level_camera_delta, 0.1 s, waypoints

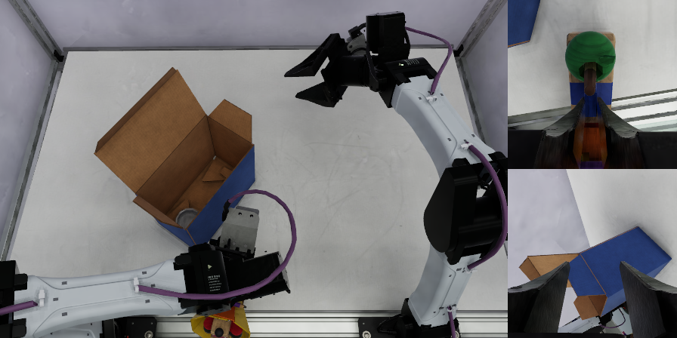R 83 649 499, -74 51 44, 44 86 -27, 56. L -49 765 132, 8 88 46, 98 1 -20, 12. Camera 869, -1 91 42, 100 1 0

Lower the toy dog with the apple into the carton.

R499499500500500500501 L501472499500501499488
